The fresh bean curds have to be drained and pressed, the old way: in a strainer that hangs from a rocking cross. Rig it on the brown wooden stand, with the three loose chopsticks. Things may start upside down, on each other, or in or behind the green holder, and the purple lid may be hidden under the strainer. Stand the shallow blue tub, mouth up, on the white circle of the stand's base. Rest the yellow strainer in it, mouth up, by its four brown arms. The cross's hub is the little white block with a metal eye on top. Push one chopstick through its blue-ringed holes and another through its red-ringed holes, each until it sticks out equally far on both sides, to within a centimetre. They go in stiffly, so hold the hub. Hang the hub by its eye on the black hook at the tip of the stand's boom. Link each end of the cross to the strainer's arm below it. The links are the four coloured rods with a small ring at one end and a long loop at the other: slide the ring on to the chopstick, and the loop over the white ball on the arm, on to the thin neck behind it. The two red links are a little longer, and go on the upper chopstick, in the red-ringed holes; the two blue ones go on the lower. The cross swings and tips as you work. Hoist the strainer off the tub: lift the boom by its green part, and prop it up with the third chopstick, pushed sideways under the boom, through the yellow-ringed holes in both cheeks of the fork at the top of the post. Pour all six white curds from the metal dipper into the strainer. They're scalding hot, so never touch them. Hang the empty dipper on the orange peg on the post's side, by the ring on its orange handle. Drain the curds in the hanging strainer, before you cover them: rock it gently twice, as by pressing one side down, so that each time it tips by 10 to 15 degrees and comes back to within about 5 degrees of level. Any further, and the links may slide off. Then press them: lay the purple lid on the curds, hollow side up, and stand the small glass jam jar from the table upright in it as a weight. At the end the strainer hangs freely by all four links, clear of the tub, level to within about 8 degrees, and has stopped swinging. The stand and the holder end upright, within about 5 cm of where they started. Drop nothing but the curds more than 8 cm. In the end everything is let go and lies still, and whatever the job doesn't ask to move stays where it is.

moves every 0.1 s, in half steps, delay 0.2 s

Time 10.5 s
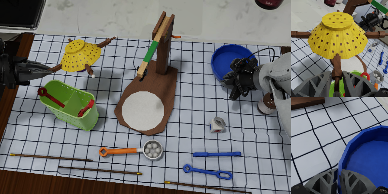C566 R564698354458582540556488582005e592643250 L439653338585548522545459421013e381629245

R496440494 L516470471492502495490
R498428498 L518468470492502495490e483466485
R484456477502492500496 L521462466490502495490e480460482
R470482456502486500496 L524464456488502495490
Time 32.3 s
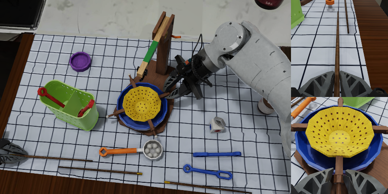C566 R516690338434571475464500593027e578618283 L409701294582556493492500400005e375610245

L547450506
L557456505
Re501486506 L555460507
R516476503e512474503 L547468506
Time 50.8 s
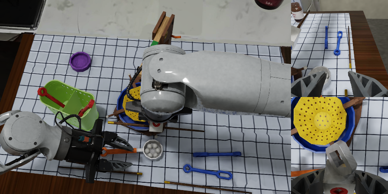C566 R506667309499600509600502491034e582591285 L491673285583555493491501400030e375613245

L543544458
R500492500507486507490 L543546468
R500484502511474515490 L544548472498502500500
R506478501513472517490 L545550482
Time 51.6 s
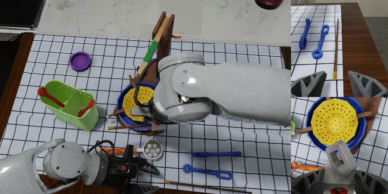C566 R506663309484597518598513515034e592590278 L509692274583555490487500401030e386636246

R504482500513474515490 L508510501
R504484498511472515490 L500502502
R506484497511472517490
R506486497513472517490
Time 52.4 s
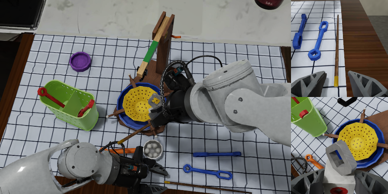C566 R507655310453585525576525560034e607595259 L514697274582556489487500401030e391642247

R508496497511474515490
R506498499509474515490
R508500499509474515490
R506502501511474517490
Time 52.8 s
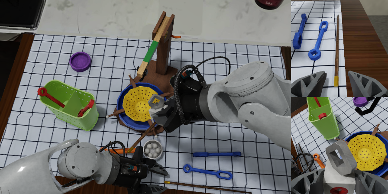C566 R507654310438576521558526577034e610598252 L514697274582556489487500401030e391642247

R508506499511472515490
R508508499511472515490
R508508499511474515490
R510510499511474515490
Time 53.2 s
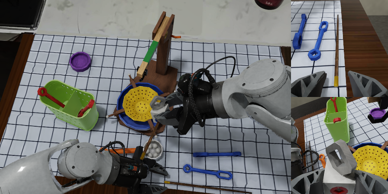C566 R507653310426566514537522590034e612600248 L514697274582556489487500401030e391642247

R508510499511472515490
R508514499511472515490
R506514499511472515490
R510520499511472513490
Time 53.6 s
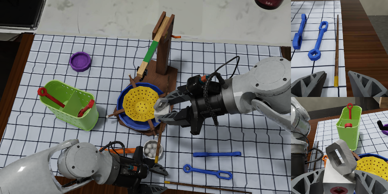C566 R509654310417556504514515598034e611601249 L514697274582556489487500401030e391642247

R510524501511470513490
R510524501507478511490
R510520501503488506490e493520511
R508516499502492504490e495518506
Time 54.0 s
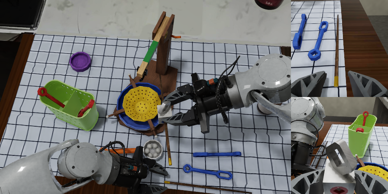C566 R510658310412547491493505600034e609603254 L514697274582556489487500401030e391642247

R504510500503492506490
R504512498502492504490
R504512500502492504490
R506510497500492504490
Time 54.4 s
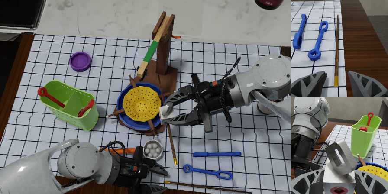C566 R512661311411544487486502599034e608606256 L514697274582556489487500401030e391642247

R504508498
R502504498
R500502496
R502502496
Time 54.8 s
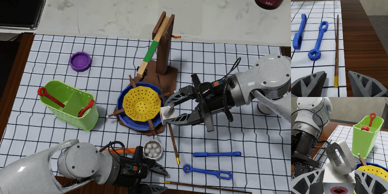C566 R512662311411543484483500599034e607608257 L514697274582556489487500401030e391642247

R502500496
R500500496
hold
hold
hold
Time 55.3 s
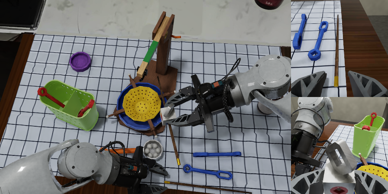C566 R513663311411543484482501598034e607608257 L514697274582556489487500401030e391643247

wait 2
L516512499
L530522497
L522518496
L518516498
L520518500
L520518498
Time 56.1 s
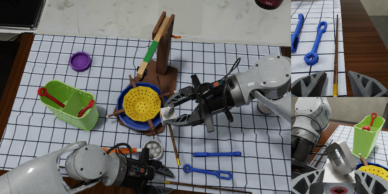C566 R512663311411543484482501598034e607607257 L518699274582556489486500401030e394646248

L514516499
L508510499
L506508499
L508508501
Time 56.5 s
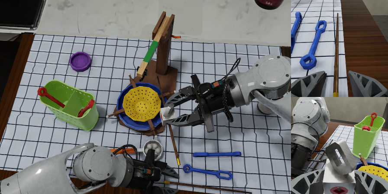C566 R512663311411543484482501598034e607607257 L522702273582556489486500401030e398649248

L508510499
L508510499
L508510499
L508508499
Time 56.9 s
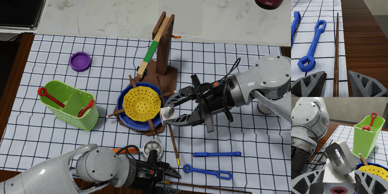C566 R512663311411543484482501598034e607607257 L524703273582556489486500401030e399650248

L504506502
L500504502
L498504500500500500470
L498504500500500500470
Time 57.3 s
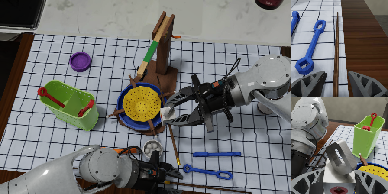C566 R512663311411543484482501598034e607607257 L525704273582556489486500401030e400651248

L498504500500500500485
hold
hold
hold
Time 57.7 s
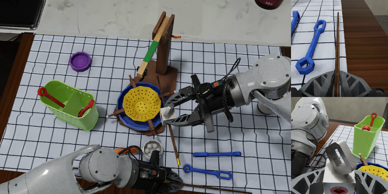C566 R512663311411543484482501598034e607607257 L525704273583555489486500401005e400651248

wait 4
L496472500
R502500500502498500490 L492442501
L496418502500500498496
L477434508496496496496
L453452512494494497496
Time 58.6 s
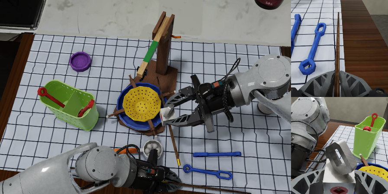C566 R512662310411543483481501598034e607607257 L523699273581557488487499401005e398649248

L441468511494494499496
L443468511494496497496
L441470511492494497496
L441472513494494499496
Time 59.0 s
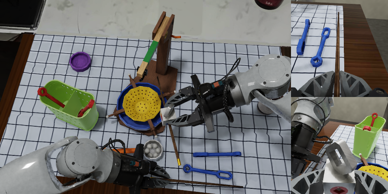C566 R513663310411543483481500598034e607607257 L513691275582556489490494401005e390641246

L441472509494494499496
L441470509492494499496
L441472509492496499496
L443472511494496499496
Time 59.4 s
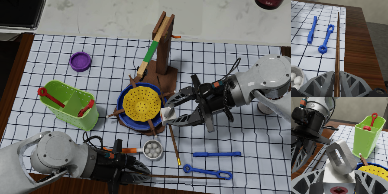C566 R513663311411543483481500598034e607607257 L500686277583554489495487401005e381629243

L441474511494494499496
L441474511492494499496
L441476511492494501496
L441476513492494501496
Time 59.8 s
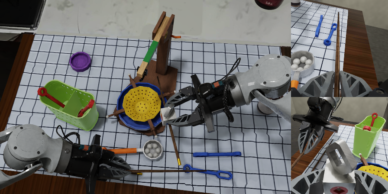C566 R513663310411543483481500598034e607607257 L487681279584553489499481402005e375614241

L441476513492494501496
L441476515492494501496
L441476517492494501496
L442476521492494499496
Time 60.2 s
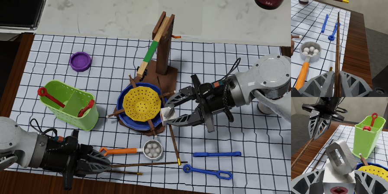C566 R513663310411543483481500598034e607607257 L475676282585552490504474403005e373597242

L448474526490494499496
L453472536488492501496
L466470545492492501496e504482506
L480474544494494499496e500496504
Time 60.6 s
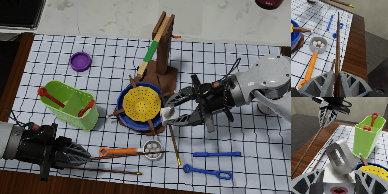C566 R513663310411543483481500598034e607607257 L463671286585551489508466406005e374586243

L487478533494494499496
L496486520
L499488516498498498496
L500484520
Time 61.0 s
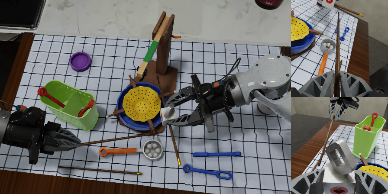C566 R513663310411543483481500598034e607607257 L458667294586551491513462409005e374584244

L500484522498498498496
L501488516
L503488512498498498496
L503490510
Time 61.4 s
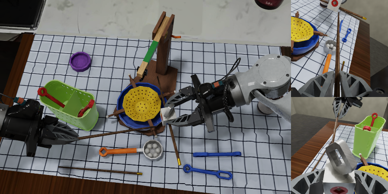C566 R513663310411543483481500598034e607607257 L456665297585551491515460410005e374586244

L503490510498498496496
L503490510
L503490510
L505492508
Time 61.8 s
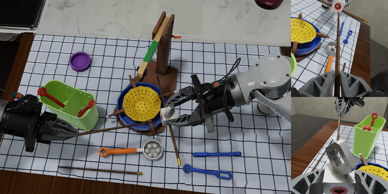C566 R513663311411543483481500598034e607607257 L456664299586551491516458411005e374588244

L504496502
L504496500
L504496500
L506496499
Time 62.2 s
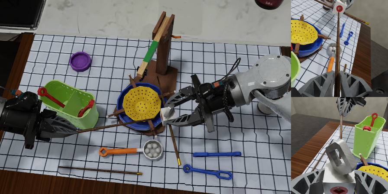C566 R513663311411543483481500598034e607607257 L456664301586550492516458411005e373589244

L506496497
L504496498
L504498498
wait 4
R494500499
R490502497500504500490
R488502495
R489504493498502502490
